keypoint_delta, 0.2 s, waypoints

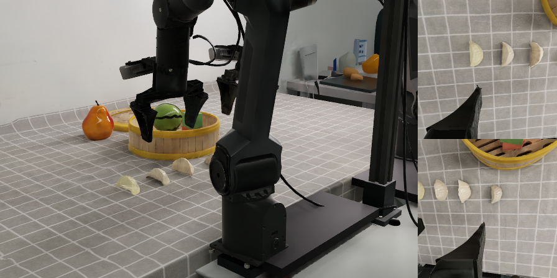R 73 274 1158, -20 98 -2, 70 15 70, 99. L -75 277 1011, -8 98 17, 72 -6 69, 99. Camera 401, 0 28 96, 100 0 0

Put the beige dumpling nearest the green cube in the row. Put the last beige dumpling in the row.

done
